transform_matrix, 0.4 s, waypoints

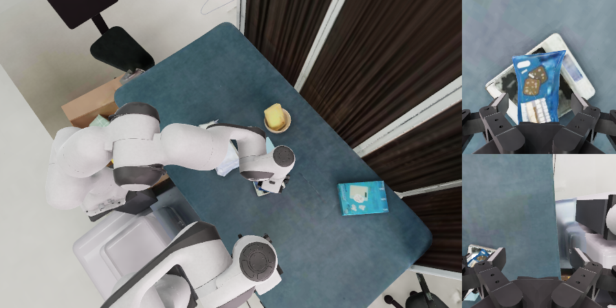R 323 -251 315, -1 2 -100, -100 3 1, 85. L 570 -83 35, -1 0 -100, -63 77 0, 82. Camera 311 -193 1189, 15 24 -96, 84 -54 0
right matrix: -0.025 -1.000 -0.007 0.323 -1.000 0.025 0.019 -0.251 -0.018 0.008 -1.000 0.315; gripper: 0.085
left matrix: -0.775 -0.632 -0.005 0.570 -0.632 0.775 0.001 -0.083 0.003 0.004 -1.000 0.035; gripper: 0.082

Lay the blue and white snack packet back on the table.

left matrix: -0.774 -0.633 -0.004 0.568 -0.633 0.774 0.003 -0.083 0.001 0.005 -1.000 0.046; gripper: 0.062
